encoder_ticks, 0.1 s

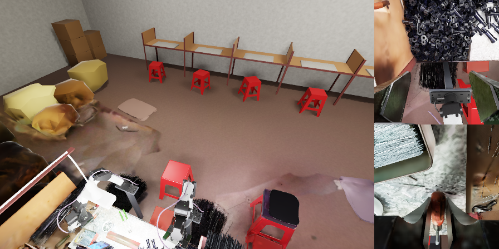R joints -11 110 77 -47 -1 -1, 350 -377 33, 18 -3 -98, -17 -99 -1, 20. L joints 10 85 111 -86 5 11, 279 351 310, 51 1 -86, -3 -100 -3, 87. Camera 534 513 1500, -69 -28 -67, -38 93 0
1918,3295,2921,1518,2040,2035,20,2162,3013,3311,1068,2102,2171,87

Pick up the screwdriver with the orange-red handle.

1917,3314,2910,1540,2042,2036,0,2162,3013,3311,1068,2102,2171,87
